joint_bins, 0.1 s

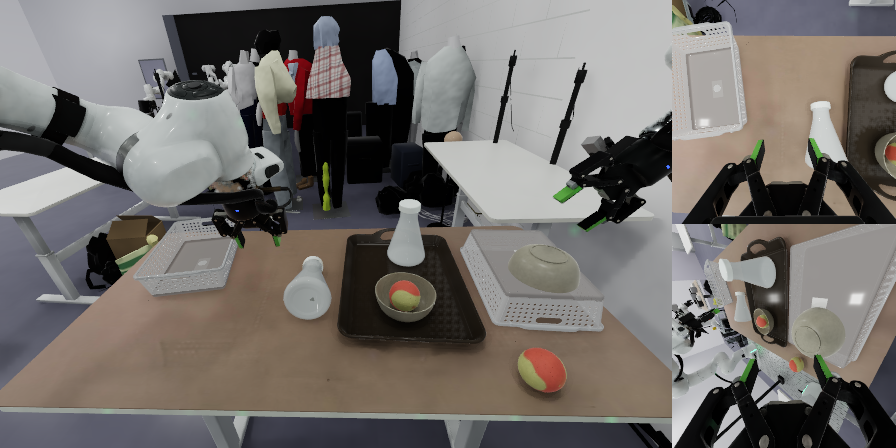R joints -14 3 -13 -110 39 89 -33, 507 -474 215, -1 69 -72, 0 -72 -69, 88. L joints -23 -6 -5 -130 18 143 -40, 526 160 157, 36 2 -93, 4 -100 0, 74. Camera -15 -42 496, 88 5 -48, 3 -100 -5

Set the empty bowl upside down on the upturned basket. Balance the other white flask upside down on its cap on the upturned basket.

131 125 132 123 127 135 134 254 129 122 131 124 125 127 134 212
